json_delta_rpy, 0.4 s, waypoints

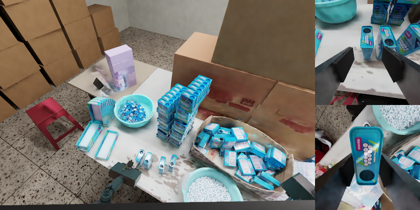R 197 -555 287, -11 4 -99, 93 36 -9, 33. L 448 138 124, 71 -30 -64, -39 -92 0, 47. Base. Camera 106 -1 1044, 67 -1 -75, -1 -100 0

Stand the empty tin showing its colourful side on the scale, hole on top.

{"right": {"position": {"x": 7.8, "y": -6.2, "z": -62.4}, "rotation": {"roll": -2.5, "pitch": -2.6, "yaw": 10.6}, "grip": 0.36}, "left": {"position": {"x": 0.2, "y": 0.1, "z": 0.2}, "rotation": {"roll": -0.1, "pitch": 0.1, "yaw": 0.0}, "grip": 0.57}}
